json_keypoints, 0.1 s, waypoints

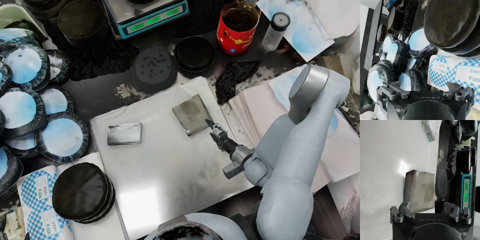R 372 -269 101, 83 18 -52, 51 9 85, 77. L 291 449 245, 80 -13 -58, -60 -15 -79, 101. Camera 78 -15 1277, 30 -13 -95, -40 -92 0
{"right": {"points": [271.7, -290.8, 163.4, 347.1, -273.0, 59.8, 396.6, -264.5, 142.4]}, "left": {"points": [194.5, 464.3, 315.2, 254.6, 440.1, 197.4, 327.0, 458.1, 293.2]}}

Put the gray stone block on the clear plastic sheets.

{"right": {"points": [261.1, -291.8, 203.7, 329.5, -276.4, 88.9, 392.6, -266.1, 192.2]}, "left": {"points": [194.4, 464.5, 315.3, 254.6, 440.2, 197.5, 327.0, 458.2, 293.6]}}
